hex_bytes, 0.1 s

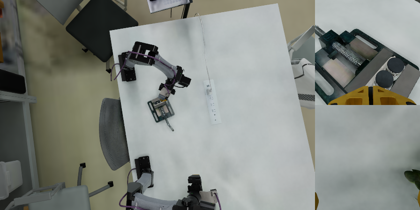R 209 963 -349, 42 90 8, 15 2 -99, 93. L 36 1191 114, -37 53 -76, -90 0 43, 0. Camera 1262, 0 100 7, 100 0 0

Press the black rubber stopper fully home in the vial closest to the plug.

8377BB82883D8117A800085D7FD7BA800800800FFF
